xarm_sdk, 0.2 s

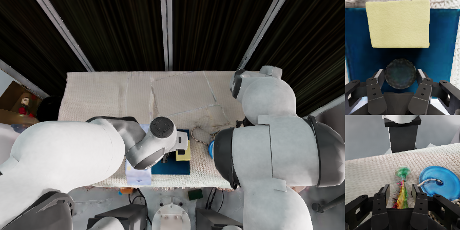R 414 -317 63, -74 13 -66, 16 99 1, 40. L 354 45 44, 0 0 -100, -100 -5 0, 55. Camera 185 6 879, 38 2 -93, 6 -100 1
right.set_servo_cartesian([414.0, -316.7, 63.2, 178.8, -48.3, 171.7])
right.set_gripper_position(400)
left.set_servo_cartesian([354.3, 45.2, 43.7, -179.9, 0.2, -87.1])
left.set_gripper_position(550)

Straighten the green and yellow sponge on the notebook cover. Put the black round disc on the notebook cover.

right.set_gripper_position(398)
left.set_servo_cartesian([354.3, 45.2, 36.2, -180.0, 0.1, -87.2])
left.set_gripper_position(150)
